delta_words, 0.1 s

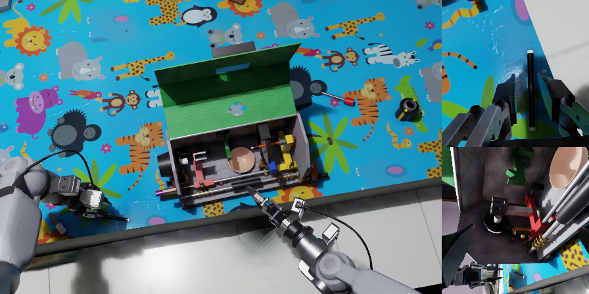R 79 1255 345, -68 23 69, 27 96 -5, 100. L -310 1301 314, 41 91 -1, -10 4 -99, 23. Camera 1605, 0 93 36, 100 0 0

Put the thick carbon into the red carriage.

R right 36 down 12 near 11 tipaway 4 ccw 1 tipright 3 open 1 L left 32 down 13 near 2 tipnear 2 cw 3 tipleft 4 open 1
